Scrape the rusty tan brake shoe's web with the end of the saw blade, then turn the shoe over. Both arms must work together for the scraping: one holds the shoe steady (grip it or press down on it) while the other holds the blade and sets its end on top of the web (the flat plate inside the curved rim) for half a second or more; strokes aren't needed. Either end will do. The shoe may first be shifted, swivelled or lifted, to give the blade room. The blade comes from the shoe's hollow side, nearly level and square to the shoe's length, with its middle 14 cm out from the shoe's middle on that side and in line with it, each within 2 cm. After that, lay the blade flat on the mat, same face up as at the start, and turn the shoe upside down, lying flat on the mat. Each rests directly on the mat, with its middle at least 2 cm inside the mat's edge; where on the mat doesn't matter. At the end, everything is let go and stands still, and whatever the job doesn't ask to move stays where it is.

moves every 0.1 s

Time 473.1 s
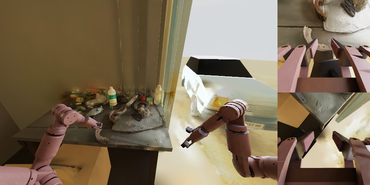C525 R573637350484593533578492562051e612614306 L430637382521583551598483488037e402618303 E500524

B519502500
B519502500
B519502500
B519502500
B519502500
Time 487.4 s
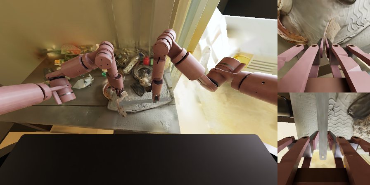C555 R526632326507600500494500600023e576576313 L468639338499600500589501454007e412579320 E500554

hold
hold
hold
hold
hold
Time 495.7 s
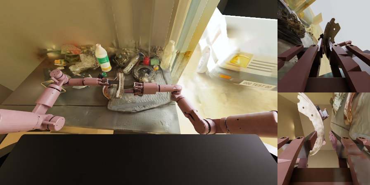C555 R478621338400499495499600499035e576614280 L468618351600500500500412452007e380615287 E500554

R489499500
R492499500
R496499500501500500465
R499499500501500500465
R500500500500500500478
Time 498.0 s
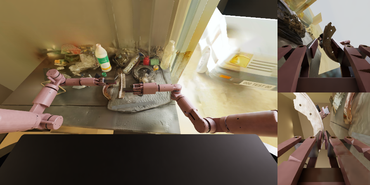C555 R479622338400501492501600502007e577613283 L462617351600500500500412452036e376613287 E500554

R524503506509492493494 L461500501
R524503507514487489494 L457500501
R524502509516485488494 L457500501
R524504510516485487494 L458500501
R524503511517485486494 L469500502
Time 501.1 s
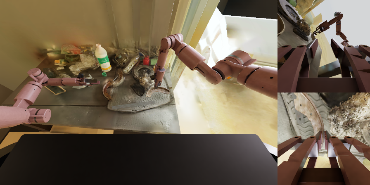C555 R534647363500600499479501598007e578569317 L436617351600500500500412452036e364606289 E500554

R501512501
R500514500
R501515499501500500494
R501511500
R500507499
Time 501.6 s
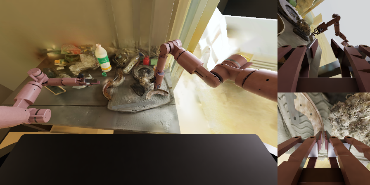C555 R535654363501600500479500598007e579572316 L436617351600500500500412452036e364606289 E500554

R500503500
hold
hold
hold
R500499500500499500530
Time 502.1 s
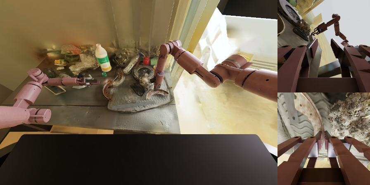C555 R535655363501600500478500598010e579572316 L436617351600500500500412452036e364606289 E500554

R500500500500499500530
R500500500500500500523
R500500500499500500505
hold
hold
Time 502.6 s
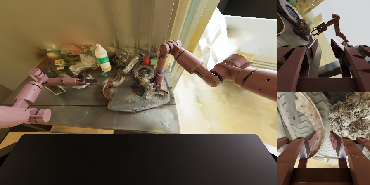C555 R534654363500600500478500598035e578572316 L436617351600500500500412452036e364606289 E500554

hold
R501494500
R500488499
R500477499
R502468499
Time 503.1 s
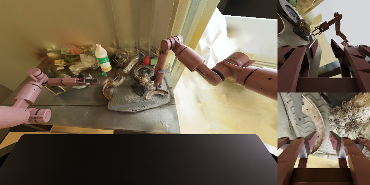C555 R534647362500600499478501597035e580570317 L436617351600500500500412452036e364606289 E500554

R508465495
R514465490
R520465488
R523466486
R517475490
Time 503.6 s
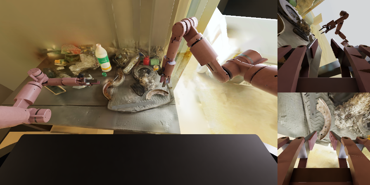C555 R543628356500600499478501597035e589570321 L436617351600500500500412452036e364606289 E500554

R511484493
R505492497
R500498501
hold
hold
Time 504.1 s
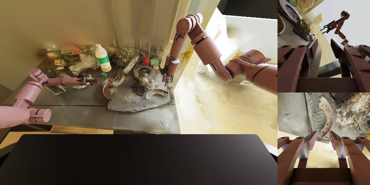C555 R546626354501600499478501597035e592570321 L436617351600500500500412452036e364606289 E500554

hold
hold
hold
hold
hold
hold
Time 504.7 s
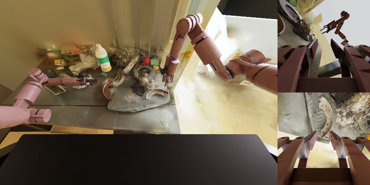C555 R546626354500600499478501598035e592570321 L436617351600500500500412452036e364606289 E500554

hold
hold
hold
hold
hold
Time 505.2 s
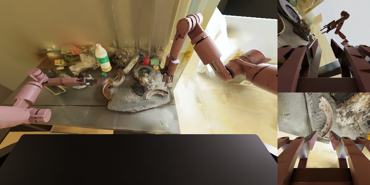C555 R546626354500600499478501598035e592570321 L436617351600500500500412452036e364606289 E500554

done
